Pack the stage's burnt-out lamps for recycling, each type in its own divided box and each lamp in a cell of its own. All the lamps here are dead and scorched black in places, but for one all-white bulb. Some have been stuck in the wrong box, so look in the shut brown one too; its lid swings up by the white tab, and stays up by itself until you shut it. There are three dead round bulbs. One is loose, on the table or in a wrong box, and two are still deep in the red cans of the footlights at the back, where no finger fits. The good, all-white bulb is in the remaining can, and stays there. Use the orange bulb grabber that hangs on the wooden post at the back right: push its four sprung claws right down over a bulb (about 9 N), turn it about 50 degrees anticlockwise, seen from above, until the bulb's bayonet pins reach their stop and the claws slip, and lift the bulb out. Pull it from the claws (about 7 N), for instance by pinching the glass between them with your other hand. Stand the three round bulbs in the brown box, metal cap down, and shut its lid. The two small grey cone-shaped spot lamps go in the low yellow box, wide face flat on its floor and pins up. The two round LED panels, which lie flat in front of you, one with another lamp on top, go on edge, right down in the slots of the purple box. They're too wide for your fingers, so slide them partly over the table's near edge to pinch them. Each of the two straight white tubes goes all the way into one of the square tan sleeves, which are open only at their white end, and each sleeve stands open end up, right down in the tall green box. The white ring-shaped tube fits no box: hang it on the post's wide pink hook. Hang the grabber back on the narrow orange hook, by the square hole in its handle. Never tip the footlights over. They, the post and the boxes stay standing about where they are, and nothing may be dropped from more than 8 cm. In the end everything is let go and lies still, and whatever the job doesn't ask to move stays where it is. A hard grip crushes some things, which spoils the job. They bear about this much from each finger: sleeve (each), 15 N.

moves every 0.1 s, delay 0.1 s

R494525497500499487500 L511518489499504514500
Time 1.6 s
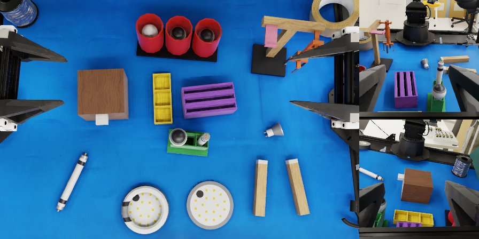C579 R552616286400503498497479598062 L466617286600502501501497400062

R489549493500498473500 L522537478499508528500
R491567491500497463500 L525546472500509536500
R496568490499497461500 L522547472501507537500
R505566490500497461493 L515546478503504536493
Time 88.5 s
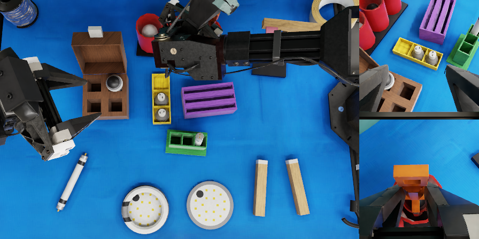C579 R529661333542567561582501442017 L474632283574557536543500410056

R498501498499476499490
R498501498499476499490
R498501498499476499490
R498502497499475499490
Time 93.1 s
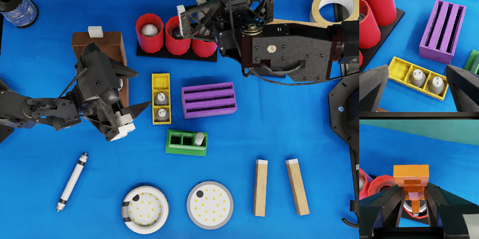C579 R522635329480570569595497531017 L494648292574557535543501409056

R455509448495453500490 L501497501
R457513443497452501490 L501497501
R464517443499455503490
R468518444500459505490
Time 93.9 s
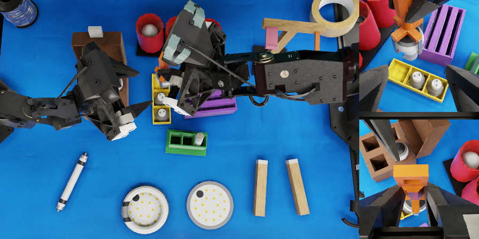C579 R500640298430567526534499594017 L494648292574557536543500410056

R501507494
R501507495
R501507496
R501506496
R501506496
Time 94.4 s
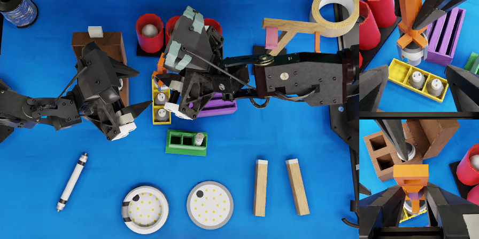C579 R500641298430567525533499594017 L494648292574557536543500410056

R501505498
R500503499
R500503500
hold
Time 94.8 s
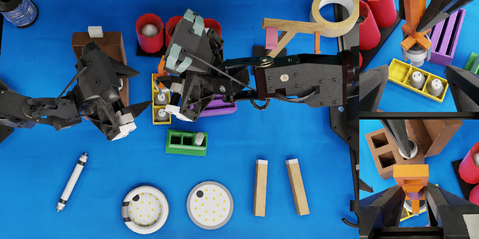C579 R501642297430567525533500594017 L494648292574557536543500410056

hold
hold
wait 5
L507505504501500498500
L514509507502500495500
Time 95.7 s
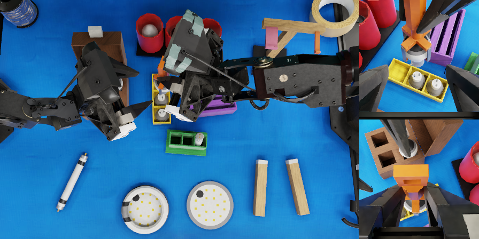C579 R501642297430567525533499594017 L496648293575555536544499410056

L518513509503500494500
L516515509504501496500
L513514507504501497500
L510512506503501498500
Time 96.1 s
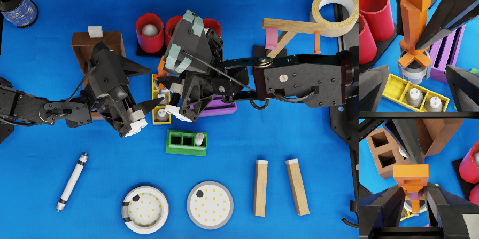C579 R501642297430567525533499594017 L501651295579549537543498410056

L508509506502500498500
L507508505502500498500
L506507505
L506508505502499498500
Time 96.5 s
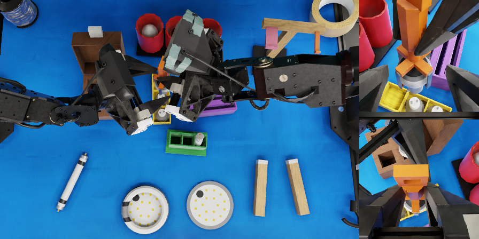C579 R501642297430567525533499594017 L503653296581546537542499409056

L506507506
L505505505
L503503503
L501503503
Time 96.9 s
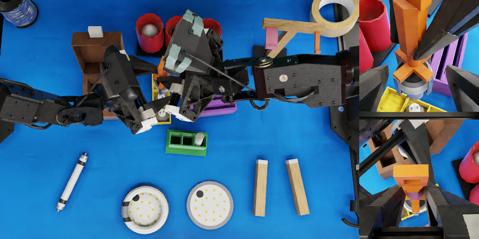C579 R501642297430567525533499594017 L505654297581545538542499409056

L500502502
L500502503
L500503503500499499460
L500502502500499499460
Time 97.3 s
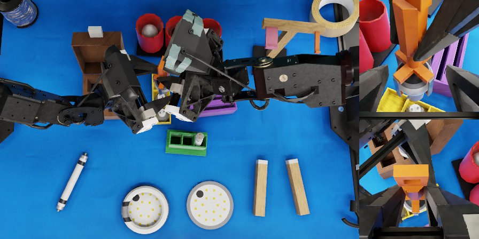C579 R501642297430567525533499594017 L505654298581544538543499410039

L500501501500500500460
L499501499500500501465
L499502499500500501465
L499501499500500500465
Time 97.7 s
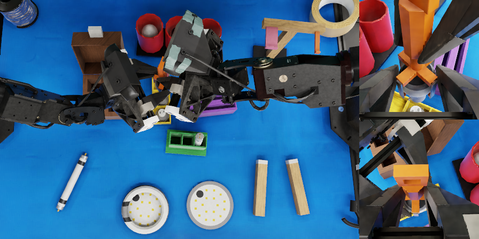C579 R500642297430567525533499594017 L505654298581544539544499410035

hold
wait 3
R499494499
R498490499500500502490
R498487500
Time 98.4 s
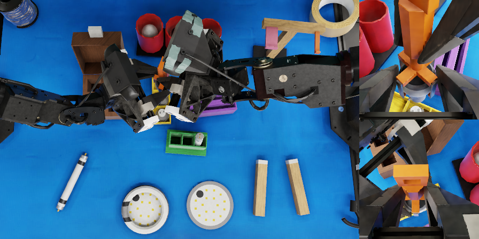C579 R501642297430567525533499594017 L506654298581544539544499410035

R499485501
R496469500500500504490
R493453500500500506490 L499502500
R493441500500500507490 L498503500
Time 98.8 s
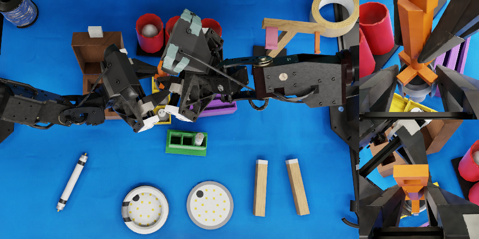C579 R500637297431568525533499594017 L505654298581543539544499410035

R494434500499500508490 L499504500
R499456500499500504490
R504482500499501499490
R506496501500501497490
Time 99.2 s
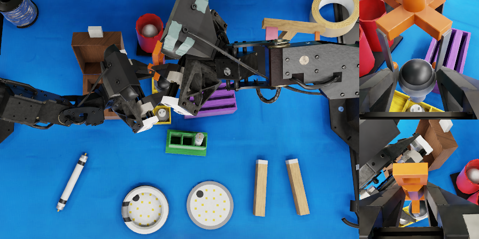C579 R499626297429566524533500594017 L505655298581544539544499410035

R504497500
R502495500
R501493499
R501494499
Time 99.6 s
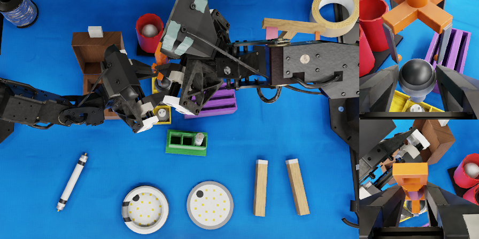C579 R500626297431568525533499594017 L505655298581544539544499410035

R501493500
R500494500
R499496500
R500497500
